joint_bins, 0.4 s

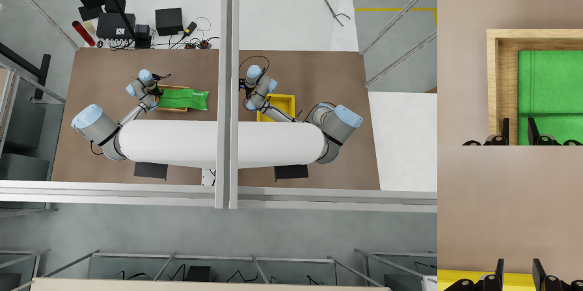R joints 46 -52 101 -103 119 -33, 500 -190 194, 0 0 -100, 100 -1 0, 33. L joints -57 -107 -82 -112 -125 -40, 551 499 50, 0 0 -100, -8 -100 0, 23. Camera -196 13 1655, 21 0 -98, 1 -100 0

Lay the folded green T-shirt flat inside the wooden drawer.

128 128 128 128 128 128 98 124 130 116 140 126 133 67
